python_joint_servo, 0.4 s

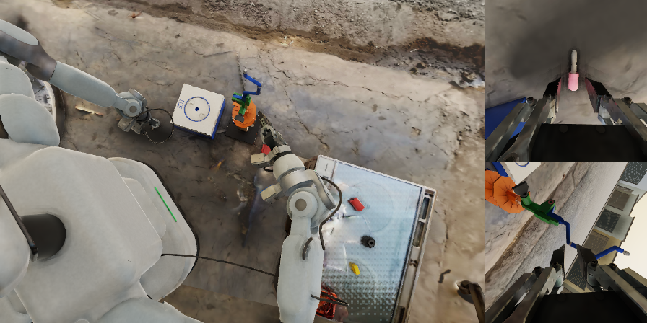R joints 9 33 -53 105 -46 33 0, 482 19 509, 22 90 -38, -33 43 84, 19. L joints 63 -22 36 -98 71 -11 36, 153 370 16, 4 1 -100, -33 94 0, 36. Camera 319 -126 1253, 6 9 -99, 83 -56 0
right.servo_j([0.155, 0.571, -0.920, 1.824, -0.798, 0.579, -0.006])
right.gripper.move(0.019)
left.servo_j([1.096, -0.377, 0.621, -1.703, 1.235, -0.194, 0.625])
left.gripper.move(0.036)

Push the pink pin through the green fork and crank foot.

left.servo_j([1.096, -0.377, 0.625, -1.700, 1.240, -0.188, 0.614])
left.gripper.move(0.000)
